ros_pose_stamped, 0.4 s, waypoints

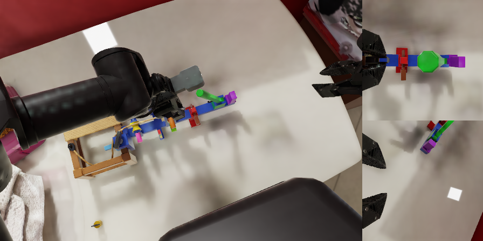R 316 -432 241, 40 28 -87, 57 -82 0, 43. L 391 -46 143, -1 -34 -94, -100 0 1, 11. Camera 168 29 942, 23 -8 -97, -33 -94 0
right_pose: {position: {x: 0.3156, y: -0.4319, z: 0.2408}, orientation: {x: -0.923, y: -0.288, z: -0.243, w: 0.076}}
right_gripper: {position: 0.0431}
left_pose: {position: {x: 0.3912, y: -0.0463, z: 0.1429}, orientation: {x: 0.696, y: -0.697, z: 0.121, w: 0.127}}
left_gripper: {position: 0.0114}

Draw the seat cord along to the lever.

right_pose: {position: {x: 0.3155, y: -0.4318, z: 0.2408}, orientation: {x: -0.923, y: -0.288, z: -0.243, w: 0.076}}
right_gripper: {position: 0.0438}
left_pose: {position: {x: 0.3902, y: -0.0847, z: 0.1483}, orientation: {x: 0.692, y: -0.693, z: 0.140, w: 0.145}}
left_gripper: {position: 0.0000}
